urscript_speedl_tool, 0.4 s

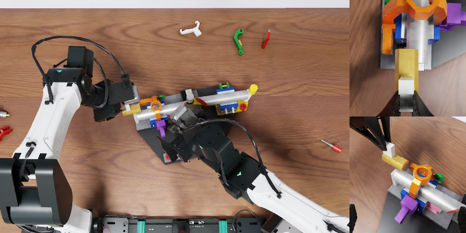R -4 737 224, -64 47 60, 69 2 72, 94. L -149 780 294, 44 89 11, 24 0 -97, 12. Camera 908, 0 95 32, 100 0 0

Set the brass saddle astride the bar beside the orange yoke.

speedl(in_tool([0.001, 0.002, 0.001, 0.00, 0.00, 0.00]), a=5) # right
rq_move(0) # right
speedl(in_tool([-0.002, 0.000, 0.001, 0.00, -0.02, 0.00]), a=5) # left
rq_move(255) # left
